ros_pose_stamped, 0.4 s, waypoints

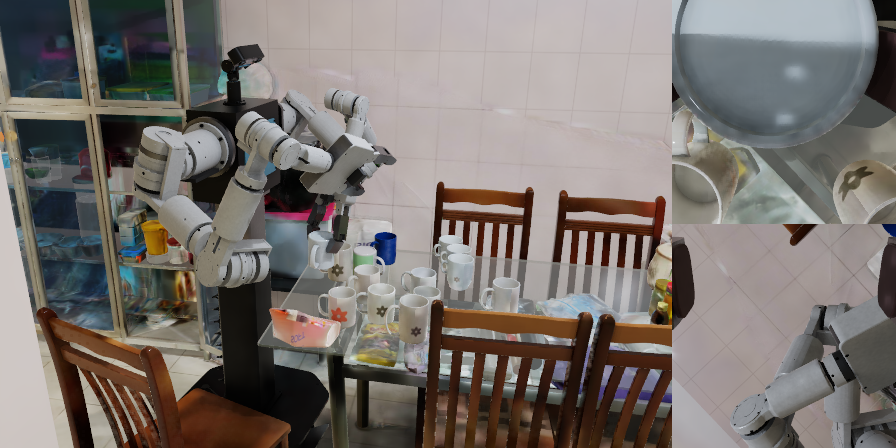R 506 -179 485, 13 94 -32, -69 -15 -71, 101. L 291 -15 189, -20 -26 -95, -80 60 0, 75. Camera 947 -1677 912, -32 88 -34, 94 34 0
right_pose: {position: {x: 0.5064, y: -0.1786, z: 0.4850}, orientation: {x: -0.738, y: 0.340, z: 0.171, w: 0.557}}
right_gripper: {position: 0.1010}
left_pose: {position: {x: 0.2912, y: -0.0148, z: 0.1887}, orientation: {x: 0.442, y: -0.882, z: 0.071, w: 0.147}}
left_gripper: {position: 0.0749}

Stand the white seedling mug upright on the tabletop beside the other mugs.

right_pose: {position: {x: 0.5077, y: -0.1823, z: 0.5122}, orientation: {x: -0.725, y: 0.338, z: 0.147, w: 0.581}}
left_pose: {position: {x: 0.2911, y: -0.0150, z: 0.1888}, orientation: {x: 0.443, y: -0.882, z: 0.073, w: 0.141}}
left_gripper: {position: 0.0312}
